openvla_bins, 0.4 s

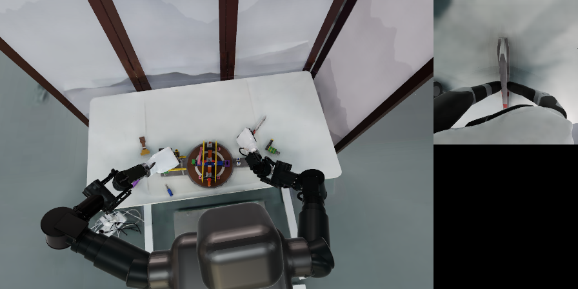R 151 -26 1321, 32 -6 94, -79 -57 23, 5, tips -28 137 180, -33 160 188, -34 130 137, -57 133 135, -75 133 133. L -175 88 1115, 16 35 92, 92 -40 -1, 20, tips 46 131 180, 53 167 189, 48 129 136, 70 130 131, 89 132 128. Camera 1244, -2 -36 -93

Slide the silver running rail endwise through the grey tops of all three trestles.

127 126 122 128 128 128 0 128 128 128 128 128 128 128 128 128 128 128 128 128 128 128 128 128 128 128 128 128 64 128 128 128 128 128 128 128 128 128 128 128 128 128 128 128
